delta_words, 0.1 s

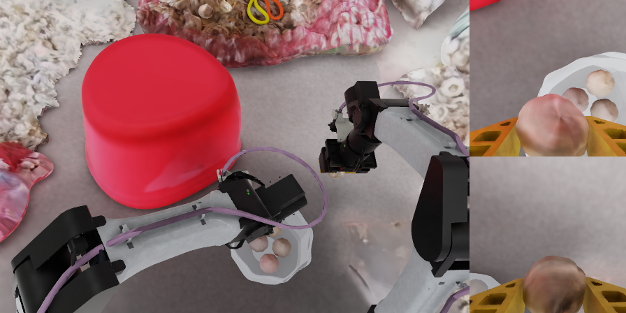R 285 743 384, -4 100 7, 100 4 3, 39. L 58 724 246, 1 95 32, 97 -9 21, 44. Camera 870, 6 88 48, 100 -6 0

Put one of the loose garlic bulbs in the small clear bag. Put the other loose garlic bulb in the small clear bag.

R right 8 up 21 away 1 tipaway 5 ccw 1 tipleft 3 close 5 L right 44 down 3 near 2 tipnear 5 ccw 6 tipright 1 close 5
